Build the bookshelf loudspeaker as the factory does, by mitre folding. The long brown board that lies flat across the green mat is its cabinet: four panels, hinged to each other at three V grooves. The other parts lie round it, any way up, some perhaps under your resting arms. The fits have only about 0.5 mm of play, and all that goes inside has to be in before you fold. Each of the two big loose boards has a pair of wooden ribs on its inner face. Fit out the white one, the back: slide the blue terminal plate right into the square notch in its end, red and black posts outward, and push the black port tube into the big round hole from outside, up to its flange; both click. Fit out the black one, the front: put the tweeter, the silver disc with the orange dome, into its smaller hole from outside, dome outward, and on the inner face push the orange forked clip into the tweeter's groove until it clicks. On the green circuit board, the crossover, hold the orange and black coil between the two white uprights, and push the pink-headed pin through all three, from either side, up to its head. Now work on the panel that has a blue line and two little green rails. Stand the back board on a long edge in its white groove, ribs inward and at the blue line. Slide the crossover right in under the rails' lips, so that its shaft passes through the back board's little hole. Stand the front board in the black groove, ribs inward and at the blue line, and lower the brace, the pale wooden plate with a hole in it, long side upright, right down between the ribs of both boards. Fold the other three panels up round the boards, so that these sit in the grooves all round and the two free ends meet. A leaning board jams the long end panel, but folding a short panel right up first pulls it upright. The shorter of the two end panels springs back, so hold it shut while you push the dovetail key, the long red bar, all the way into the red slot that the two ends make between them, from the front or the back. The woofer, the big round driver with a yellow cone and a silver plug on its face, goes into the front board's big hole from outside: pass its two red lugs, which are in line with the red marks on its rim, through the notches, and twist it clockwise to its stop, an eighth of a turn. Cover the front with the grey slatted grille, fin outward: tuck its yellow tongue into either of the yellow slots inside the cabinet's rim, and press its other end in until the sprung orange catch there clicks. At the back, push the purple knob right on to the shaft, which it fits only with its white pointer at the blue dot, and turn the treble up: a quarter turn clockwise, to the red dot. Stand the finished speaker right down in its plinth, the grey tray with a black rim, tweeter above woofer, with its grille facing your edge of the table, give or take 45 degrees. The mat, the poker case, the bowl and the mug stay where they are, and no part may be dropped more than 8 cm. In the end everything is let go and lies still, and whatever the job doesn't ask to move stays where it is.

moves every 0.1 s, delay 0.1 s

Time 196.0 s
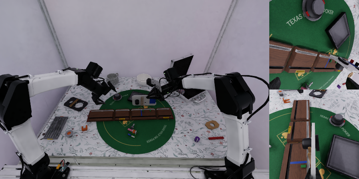C540 R516636392415552505503496600006 L463633387547584528571445545094

R496513488494494505495
R496515488494494505495
R496512488494494505495
R496508488494494505495
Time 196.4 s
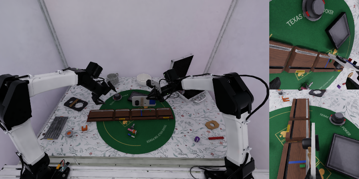C540 R516639392415552505503496600006 L463633387547584528571445545094

R496504488494494505495
R496503488494494505495
R496503487494494505495
R496503487494494505495
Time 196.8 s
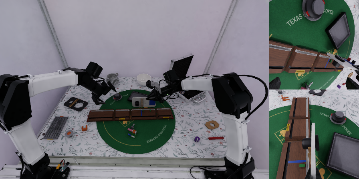C540 R516640392415552504503496600006 L463633387547584528571445545094

R496502488495494505495
R497501490496495504495
R498499492497497503495
R499498494498498502495
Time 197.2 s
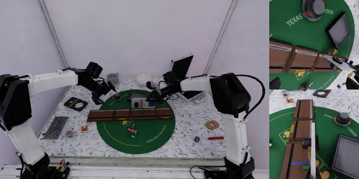C540 R515641390413549499499499600006 L463633387547584528571445545094

R500499496
hold
hold
hold
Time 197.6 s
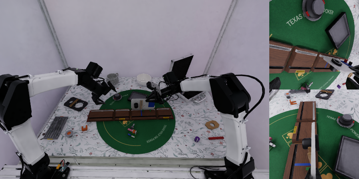C540 R515641389412548497497501600006 L463633387547584528571445545094

hold
R503495500
R504490499499500500495
R504492499
R503494500
R502496501
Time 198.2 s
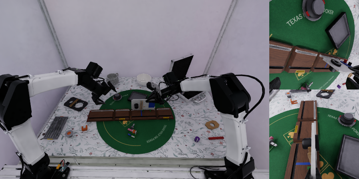C540 R515641388412548496497502600006 L463633387547584528571445545094

R502498501
R502497501
R502497501
R502497501
R502497501
R502497501
R501497501
R501498501
R500498500
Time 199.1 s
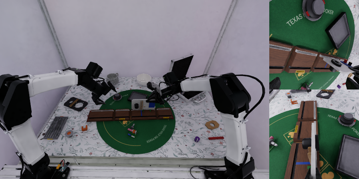C540 R516641388412548496497502600006 L463633387547584528571445545094

R500498500
R500498500
R500498501
R500498501
R500498501
R500498500
R500498500
R500498501
R500498500
R500498500
R500498500
R500498500
R500498500
R500498500
R500498501
R500498501
R499498500
R498499499
R497500498
R497502498
R497504498
R497506499
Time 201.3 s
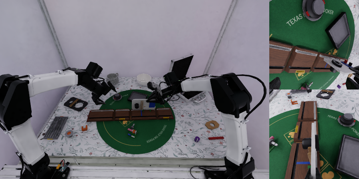C540 R516641388412547497497501600006 L463633387547584528571445545094

R497507499
R497508499
R496509500499500498495
R496510500
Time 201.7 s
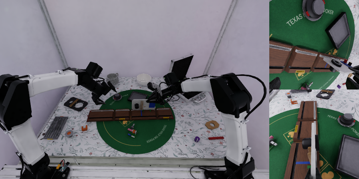C540 R516641388412547497497501600006 L463633387547584528571445545094

R497511500
R497511501
R497510501
R497510501
R497510501
R497510501
R497510501
R497510501
R497510501
R497509501
R497506500
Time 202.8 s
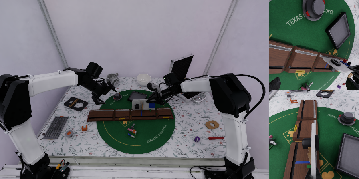C540 R516642388412547497497501600006 L463633387547584528571445545094

R498506500
R499506500
R500506499
R500506499
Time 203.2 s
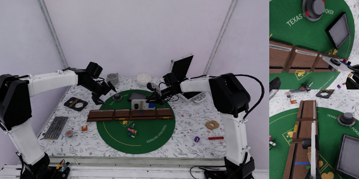C540 R516642389412547497497501600006 L463633387547584528571445545094

R500506499
R500505499
R500500500
R500495500500500500495
R501492500
R504487499499501501495
R505482500
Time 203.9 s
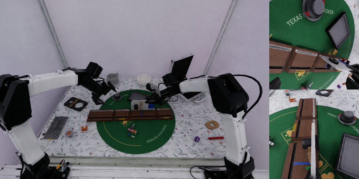C540 R515644389413549497498501600006 L463633387547584528571445545094

R506480499
R506483499
R506486499
R506486499
R506486499
R506486499
R506486499
R506486499
R505487499
R503487498
R502488498
R501491499
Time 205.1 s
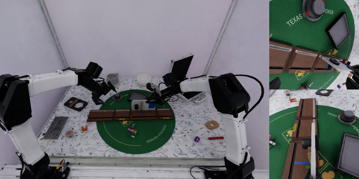C540 R516642388413549497498502600006 L463633387547584528571445545094

R500495500
hold
hold
R500502501
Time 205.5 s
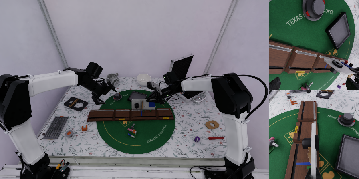C540 R516640388413548497498502600006 L463633387547584528571445545094

R499502501
R499502501
R499502501
R499502501
